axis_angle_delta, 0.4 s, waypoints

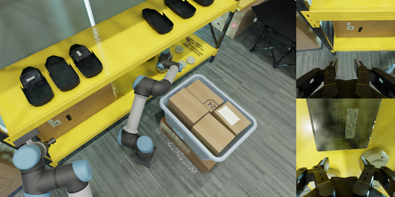R 106 -1135 59, -10 -39 -92, 80 -58 16, 63. L 370 72 618, 43 -24 -87, -49 -87 0, 35. Camera -183 142 1503, 19 -48 -86, -93 -38 0

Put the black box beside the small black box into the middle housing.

right position: 1.0 1.0 -1.9; rotation: 0.38 -0.42 0.82 0.9; gripper: 6.3
left position: 0.0 0.0 0.0; rotation: 0.82 -0.09 -0.56 0.1; gripper: 3.5
